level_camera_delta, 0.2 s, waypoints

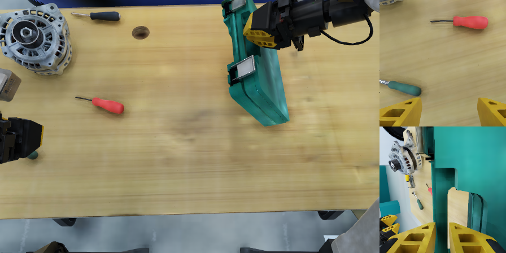R 115 393 372, -81 55 21, 57 82 0, 11. L -301 408 174, 12 87 48, 97 -1 -23, 50. Camera 578, -1 92 40, 100 1 0

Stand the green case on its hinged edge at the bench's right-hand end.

R539441490505514522489 L500500500500500500499
